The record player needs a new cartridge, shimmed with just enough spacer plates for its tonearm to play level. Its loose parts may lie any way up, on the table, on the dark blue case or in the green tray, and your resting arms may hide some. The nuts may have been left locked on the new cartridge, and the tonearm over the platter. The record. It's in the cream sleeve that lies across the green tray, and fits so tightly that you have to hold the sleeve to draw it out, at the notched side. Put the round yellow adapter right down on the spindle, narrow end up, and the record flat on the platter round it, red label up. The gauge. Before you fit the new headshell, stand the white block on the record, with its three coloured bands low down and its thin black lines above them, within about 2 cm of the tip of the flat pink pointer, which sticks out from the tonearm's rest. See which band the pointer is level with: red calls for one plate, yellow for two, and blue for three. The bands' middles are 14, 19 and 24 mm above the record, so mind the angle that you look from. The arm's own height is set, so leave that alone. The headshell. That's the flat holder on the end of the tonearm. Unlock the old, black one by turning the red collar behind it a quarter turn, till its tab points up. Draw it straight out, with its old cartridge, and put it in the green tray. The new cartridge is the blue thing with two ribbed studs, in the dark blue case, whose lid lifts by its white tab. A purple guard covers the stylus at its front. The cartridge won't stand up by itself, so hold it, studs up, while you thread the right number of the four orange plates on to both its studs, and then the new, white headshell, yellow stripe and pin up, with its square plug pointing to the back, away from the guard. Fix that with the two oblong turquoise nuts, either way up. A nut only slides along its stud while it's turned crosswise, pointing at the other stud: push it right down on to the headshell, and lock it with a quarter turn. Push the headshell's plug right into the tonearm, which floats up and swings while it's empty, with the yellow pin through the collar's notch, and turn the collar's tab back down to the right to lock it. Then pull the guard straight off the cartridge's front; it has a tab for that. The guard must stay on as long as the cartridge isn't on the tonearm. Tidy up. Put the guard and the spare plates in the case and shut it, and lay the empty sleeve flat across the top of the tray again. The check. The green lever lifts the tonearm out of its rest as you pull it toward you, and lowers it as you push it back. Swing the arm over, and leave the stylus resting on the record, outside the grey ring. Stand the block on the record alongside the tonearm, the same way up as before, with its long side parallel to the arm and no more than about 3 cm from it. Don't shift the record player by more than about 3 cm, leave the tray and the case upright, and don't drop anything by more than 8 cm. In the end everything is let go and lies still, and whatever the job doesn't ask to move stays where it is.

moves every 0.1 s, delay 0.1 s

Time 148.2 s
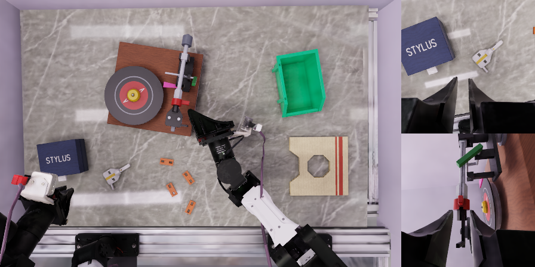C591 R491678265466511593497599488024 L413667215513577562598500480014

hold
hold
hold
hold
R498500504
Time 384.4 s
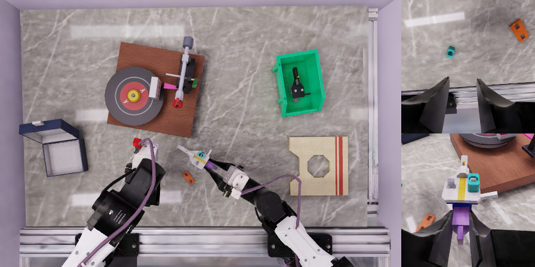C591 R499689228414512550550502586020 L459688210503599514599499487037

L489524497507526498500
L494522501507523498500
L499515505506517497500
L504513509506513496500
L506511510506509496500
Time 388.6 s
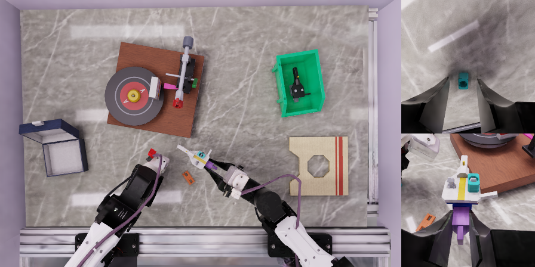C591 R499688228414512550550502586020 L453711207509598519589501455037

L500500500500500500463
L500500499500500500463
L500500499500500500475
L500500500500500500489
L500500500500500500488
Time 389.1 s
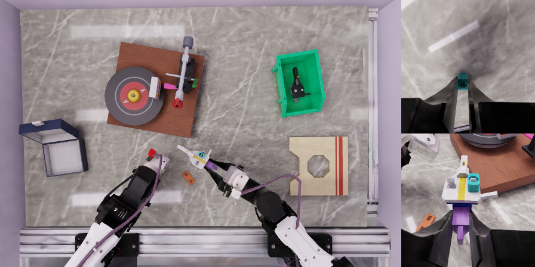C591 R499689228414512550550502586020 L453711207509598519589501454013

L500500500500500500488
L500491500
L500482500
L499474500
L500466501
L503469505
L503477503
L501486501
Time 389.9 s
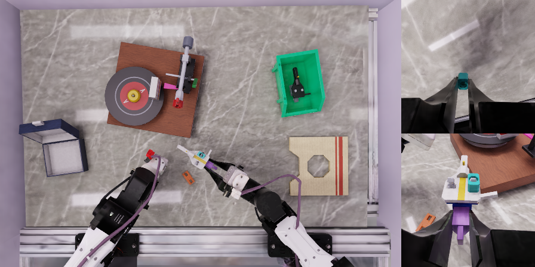C591 R499689228414513550550502586020 L453705207509598519589501454013

L500490501
L502490503
L502490504
L503490504
L502492504
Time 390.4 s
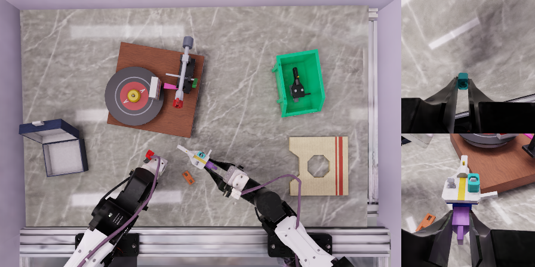C591 R499689228414513550550502586020 L453703207508598518589501454013

L501496502
hold
hold
hold
L516490509499501499490
L532478518498502498490
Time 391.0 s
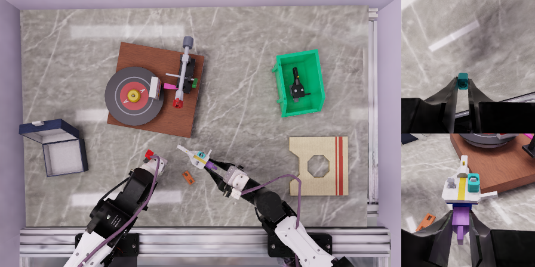C591 R499689228414513550550502586020 L453702207509598519589501454013

L546468527497502497490
L552468527496502496490
L549471521493501497490
L547473516491500498490
L548473516491500498490
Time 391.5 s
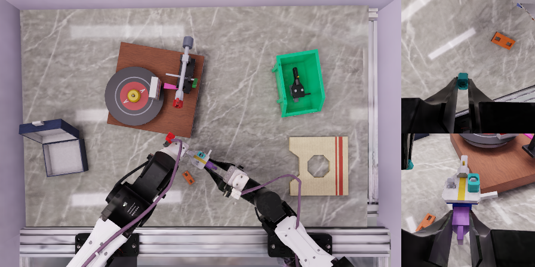C591 R499689228414513550550502586020 L472686222516597520587496450013

L549473515491500498490
L547474513491501499490
L546476512490501499490
L532489504491500500490
L518502496491499502490
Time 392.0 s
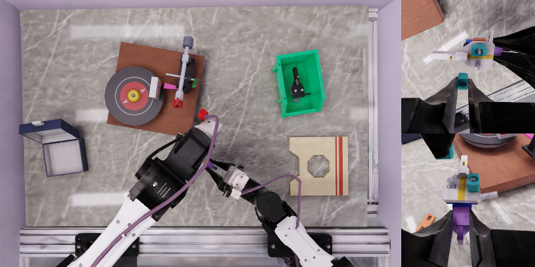C591 R499689228414513550550502586020 L491674233521596518585491448013

L506511489491499503490
L505511491493499502490
L508509495495499501490
L507508496496499500490
L507507496497499500490
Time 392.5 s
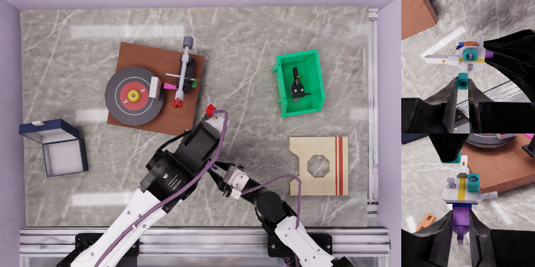C591 R499689228414513550550502586020 L493674232520597513585490448013

L507507496
L506507496
L506507496
L506506496
L504505498
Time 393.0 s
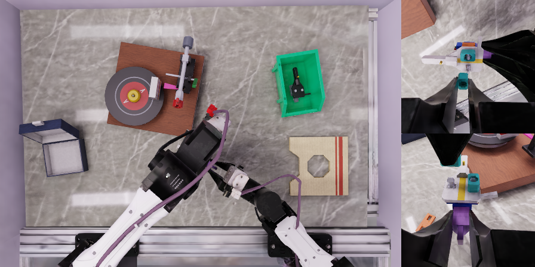C591 R499689228414513550550502586020 L493675232520597511585489449013

L502503499
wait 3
L500500501
L500501500
L501502500
L501503500
L501504499
L501505498
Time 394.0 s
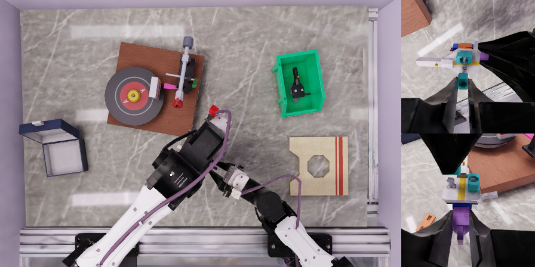C591 R499689228414513550550502586020 L494676231520598510585488449013

L501506498
L500506497
L499505498
L499506498
L499506498
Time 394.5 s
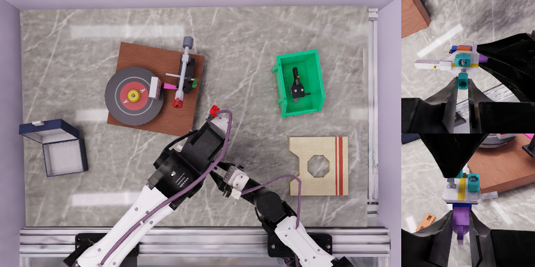C591 R499689228414513550550502586020 L495677231520597510585488449013

L498506497
L498506497
L499505497
L499503498
L499502498
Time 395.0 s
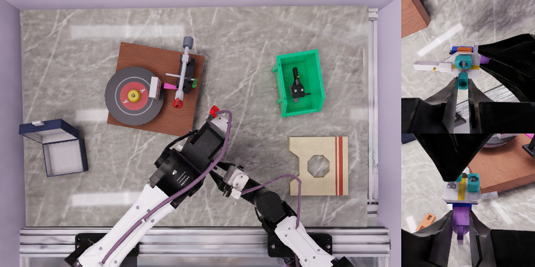C591 R499689228414513550550502586020 L495678231519598510585488449013

L499502499
L499502498
L500500499
L500498500
L499496500
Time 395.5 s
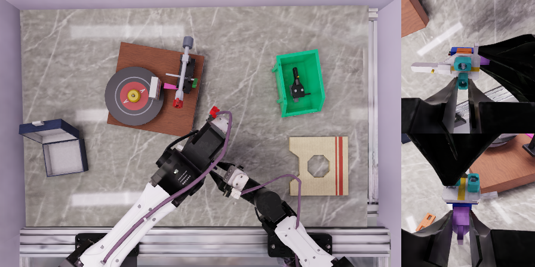C591 R500689228414513550550502586020 L495680231519598509585488449013

L499495500
L499495500
L499496500
L499497500
hold
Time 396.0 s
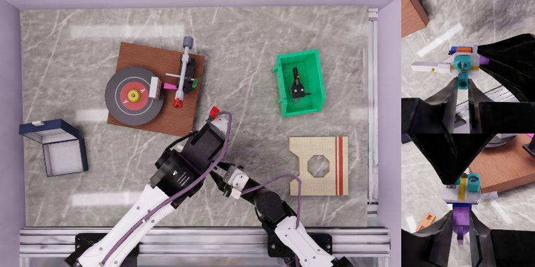C591 R500689228414513550550502586020 L495679231520597510585488449013

hold
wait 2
L500503499
L500505499
L500507499
L501508500
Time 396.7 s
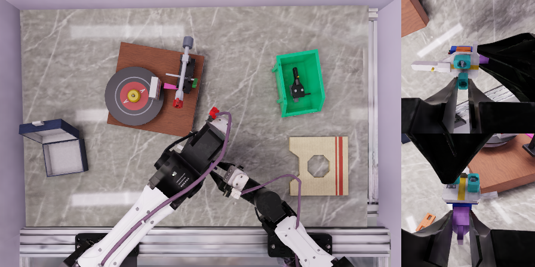C591 R500689228414513550550502586020 L495680230519598510585488449013

L501507500
L502507500
L501504500
L501502501
R499498501
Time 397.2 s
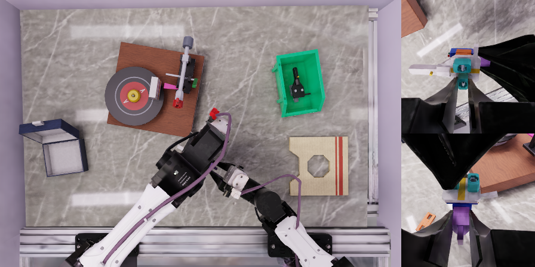C591 R500689228414513550550502586020 L495682230520598510585488449013

R499498501
R499498501
R499498501
R499498501
R499498501
R499498501
R499498501
R499498501
R499498501
R499498501
R499498501 L499501500499492501490
R499498501 L499501500498484502490
R499498501 L498501501497477503490
R500498501 L497501501496473504490
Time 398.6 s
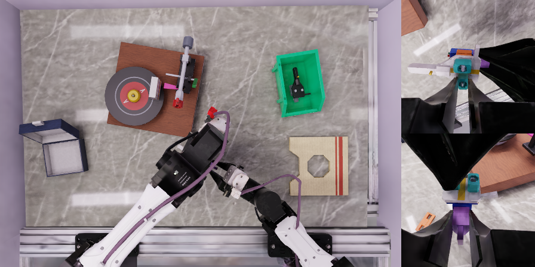C591 R500689228414513550551502586020 L495682230519598511589488455013

R499498501 L496501501495471504490
R499498501 L496501501495469504490
R499498501 L496501501494469505490
R499498501 L495501501494468505490
L494502502494468505490
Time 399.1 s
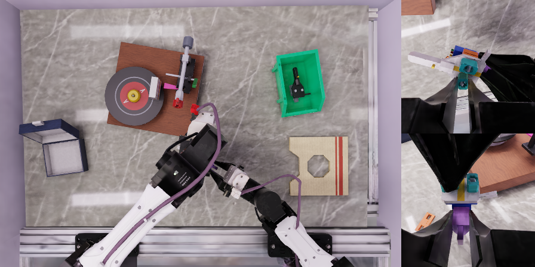C591 R500689229415513550551502586020 L495681230513598513599489490013

L493504502494468506490
L493504502493468505490
L494504501493468505490
L494505501493468505490
L494504500493468506490
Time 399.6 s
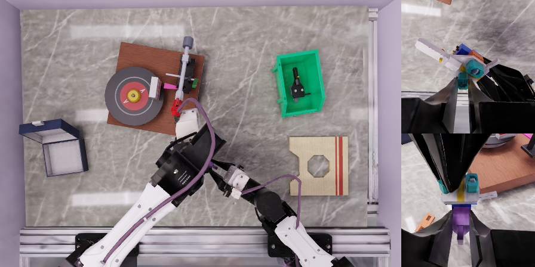C591 R500689229414512550551502586020 L494681230506599512597491521013

L493505501493468506490
L493505500493468506490
L493505500493468506490
L494505500493467506490
L494505500493467506490
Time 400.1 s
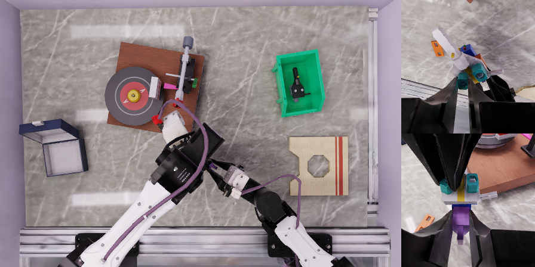C591 R500688229414512550551502586020 L494681230500600508584495554013

L494505500493467506490
L494505500493468505490
L493505500492468505490
L494505500493476505490
L495504499494484504490
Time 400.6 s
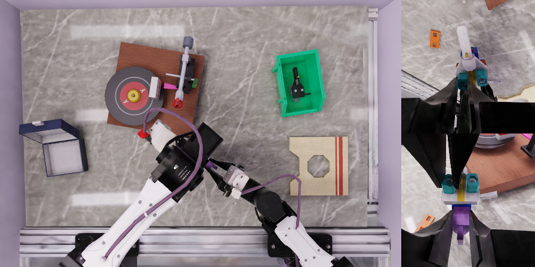C591 R500688229414512550551502586020 L493681230496600503560500580013

L496505499495491503490
L497505499495495503490
L497504499495497503490
L497504499495498503490
L497504499496498502490
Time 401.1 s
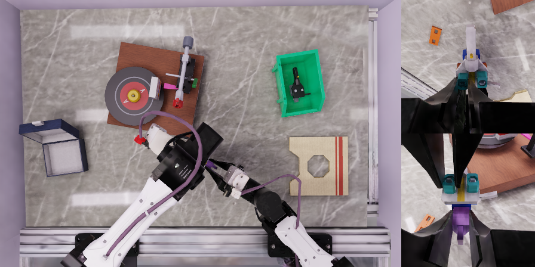C591 R500688229415512550551502586020 L493681230494600501553502585013

L497504499497499501490
L498502498
L498501498
L498501498
L498501499
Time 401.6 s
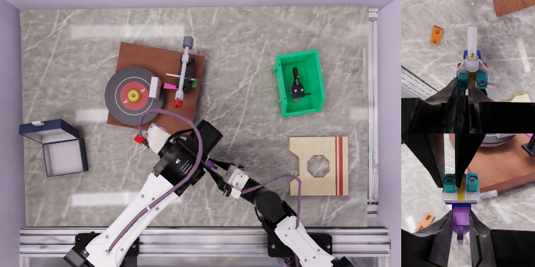C591 R500689229415513550551502586020 L492682230493600498551505586013

L498501499
L498501499
L499501499
L499501499
L499501499
hold
L499501499500500501514
L499501499500500501506
L499501499500500501505
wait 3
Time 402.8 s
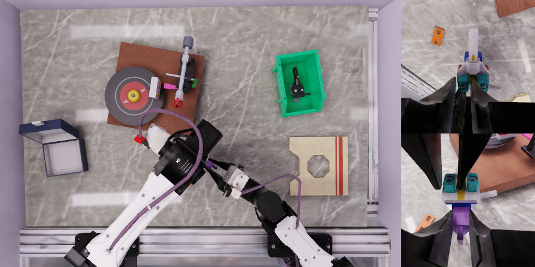C591 R499688229414512550551502586020 L492682229493600498551506586019

hold
L498495501
L498491501
L497485502503500498500
L497479503505500496500
R501502500 L498474505509500492500
R501502500 L497467506513500488500
R501502500 L494468509511507484505
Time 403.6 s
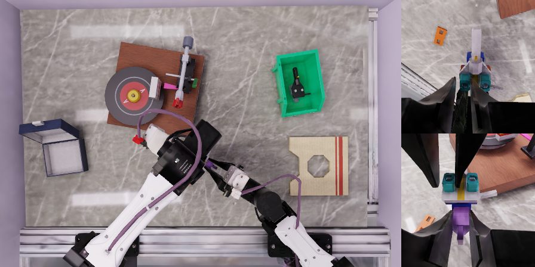C591 R499688229414512550551502586020 L491681229493600498551506586019

R501502500 L493473513508515482505
R501502500 L494482517504521481505
R501502500 L496492518503526481500
R501502500 L498494515503528481500
R501502500 L500493513505530480500
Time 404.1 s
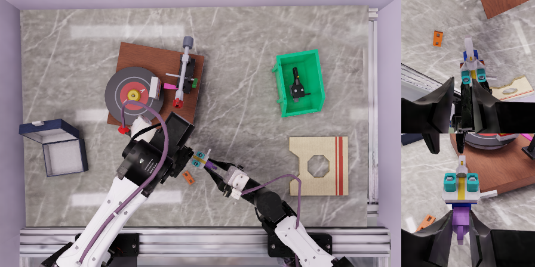C591 R499688229414512550550502586020 L485675233508600501561494579024

R500502499 L500492514507530480500
R500502499 L500494514508530479500
R500502499 L500494515510530479500
R501502500 L500494515511530479500
R501502500 L500494516513529479500
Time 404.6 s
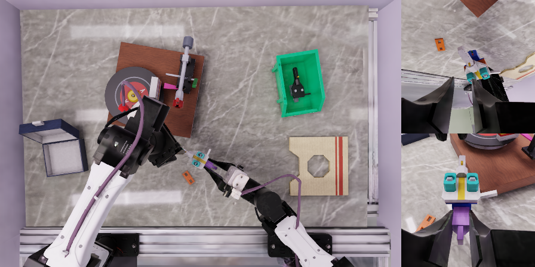C591 R499688229414512550550502586020 L481675237526597498579480558024

R501502500 L500495516514529479500
R500502500 L499497516515528479500
R500502499 L499497517516527479500
R500502499 L500497517518527479500
L500497518519526479500
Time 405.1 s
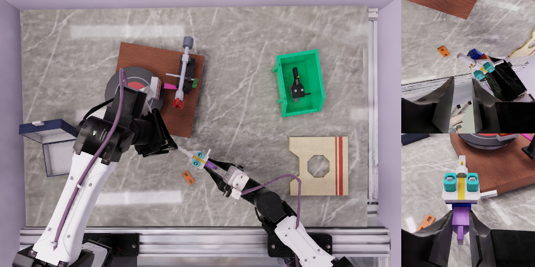C591 R499688229414512550550502586020 L477675242543590498586460531024

R501502500 L501497518521526480500
L500496518522525480500
L500496519523524480500
L500495519524524480500
R495499501499507500490 L500495519526523480500
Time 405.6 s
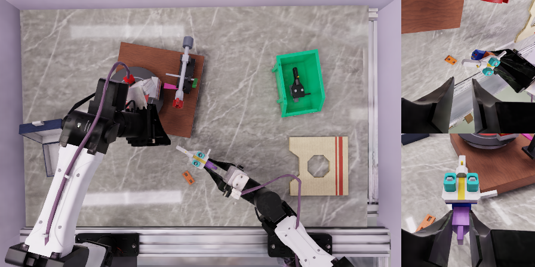C591 R499688229414512550550502586020 L473675246559581500581441499024

R489496503499515501490 L500495519527523480500
R484494505499522501490 L500494519528522481500
R484489509500526502490 L500491520529521481500
R488486517501530502490 L500491520530520481500
R491486521501533502490 L500491519530520481500
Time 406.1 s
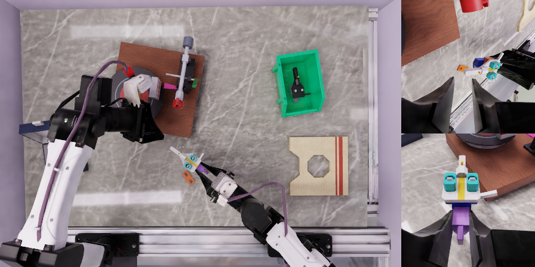C591 R493688226421513560561501579020 L469676250570571504569433472024

R493490521500534501490 L499491519531519482500
R494493518499534501490 L499489519533518482500
R495495517499535501490 L499490519533517483500
R497494516499535501490 L499488519534517483500
R497494515499534500490 L499485520536516483500
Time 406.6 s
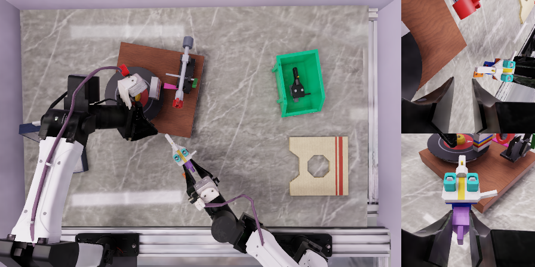C591 R485684230445511583583501555020 L466678254580560507553436445024

R498495513499534500490 L499483520537516483500
R498496512499534499490 L499484518537515484500
R498498510499533499490 L499481518538514485500
R499499508498533498490 L499481518538514485500
R500499507499533497490 L498479517539513485500
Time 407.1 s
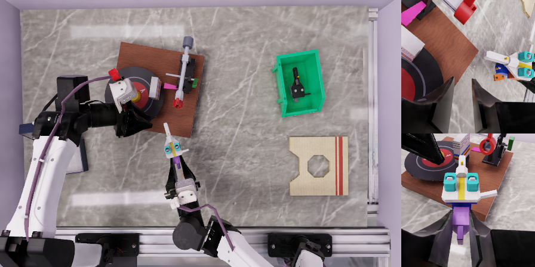C591 R478679235479510597598503521020 L462680259588546512536453420024

R501500507499532496490 L498476518539512486500
R503502506499529495490 L499477516537511486500
R508506504499524494490 L501476514533510488500
R513508504499518493490 L503475510526508490500
R516509504499512493490 L504475507520506492500
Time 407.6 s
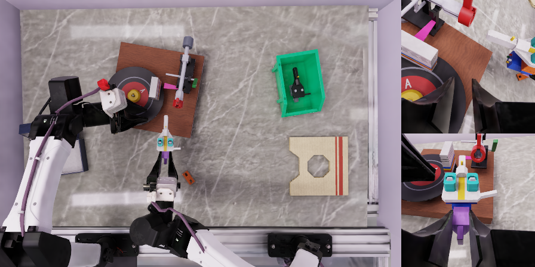C591 R473676238505510599600506494020 L460680263592536516526473407024

R515509506499509493490 L505477504515505493500
R513506508500507494490 L505478503512504493500
R510504510501507496490 L505478502511504493500
R511503510501506496490 L504478502511504493500
R510501508501506496490 L504480501509503494500
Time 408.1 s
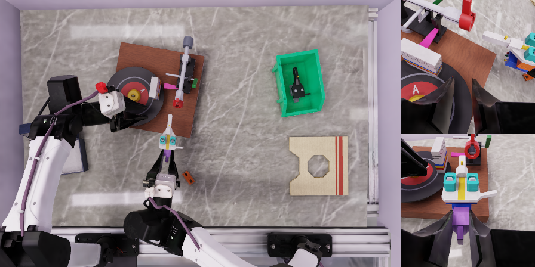C591 R474679239510512599599503489020 L460679264593532516523480405024

R509499505501505497490 L503482500507502496500
R507498503501505497490 L502487500505501497500
R507499503501505497490 L501494500
R508499503501505497490
R508500502501504497490 L499505500
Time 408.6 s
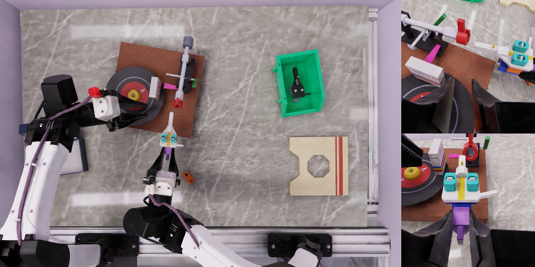C591 R474678241512511599599503487020 L461673265595525516520488403024

R508502502501503497490 L499505500497500501500
R505502501500502498490 L499505500497500501500
R503502500 L499504500497500501500
R501502499 L499504501
L499503502
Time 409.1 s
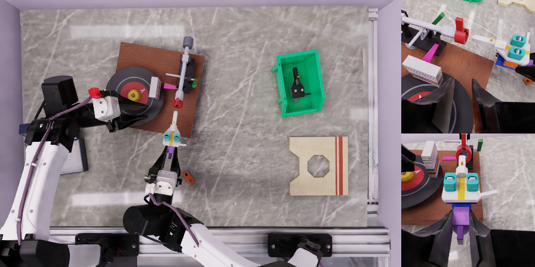C591 R476679241516510598599500484020 L461673264595526516520486403024

L499503503
L499502504
L500502503
L500501502
hold
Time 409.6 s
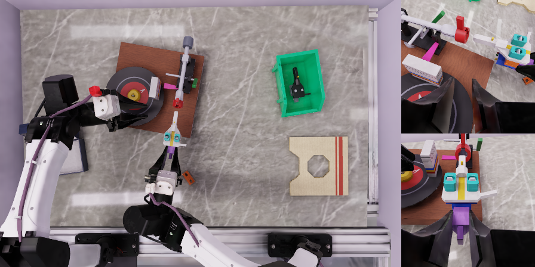C591 R477679241516510598599500484020 L461674264595526515519485403024

hold
R499500501
R499501502
R499501503
R499502504
R499502505
R499502506
R499501506
R498500506
R498500506
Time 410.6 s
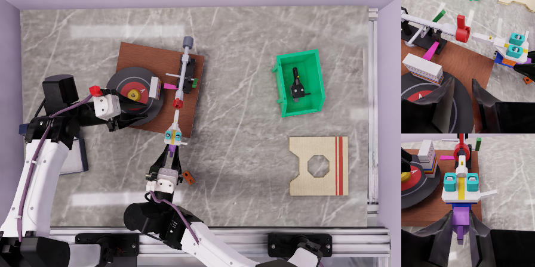C591 R477680242517510598599500483020 L461674265595526515520486403024

R497501506
R497502506
R497502506
R496501505
R496501504500497500490
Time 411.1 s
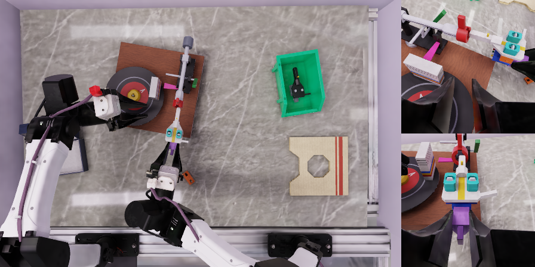C591 R478680244518510598598500482020 L461674265595526516520486403024

R495501503500497500490
R495502502500497501490
R496503502499497500490
R497503502499497500490
R498503501
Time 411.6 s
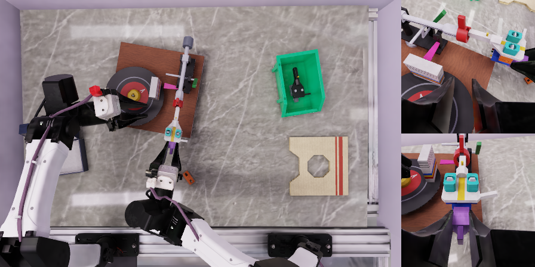C591 R477679244517509598599501483020 L461674265595526516520486403024

R499503501
R501504500
R502504500
R502503500
hold
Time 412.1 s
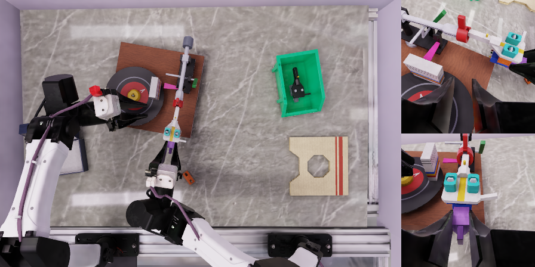C591 R476680245515510598599501485020 L461674265595526516520486403024

hold
hold
R500500499
R500501498
R500502497
R499502496
R499502497
R499502497
R499502497
R499501497
R499501497
R500501497
R501501498
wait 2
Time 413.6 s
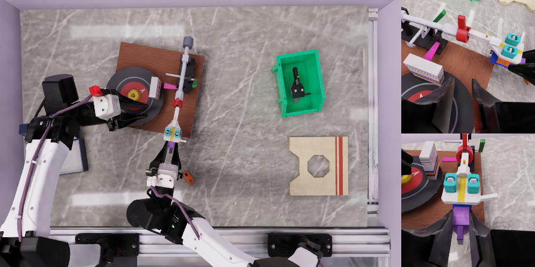C591 R477680245515510598599501485020 L461674265595526516520486403024

hold
hold
hold
hold
hold
